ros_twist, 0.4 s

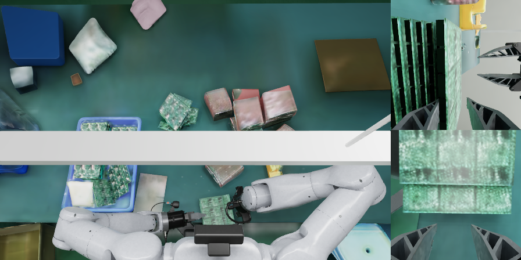R 182 -109 84, -4 22 -98, 99 16 0, 30. L 147 25 60, 15 -95 -26, 4 -25 97, 25. Camera 52 45 1311, 36 1 -93, 1 -100 -1

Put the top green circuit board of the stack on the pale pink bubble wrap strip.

right_twist: {linear: {x: 0.000, y: 0.000, z: 0.000}, angular: {x: 0.00, y: 0.00, z: 0.00}}
right_gripper: {position: 0.030}
left_twist: {linear: {x: 0.000, y: -0.002, z: 0.029}, angular: {x: -0.20, y: -0.03, z: 0.00}}
left_gripper: {position: 0.000}
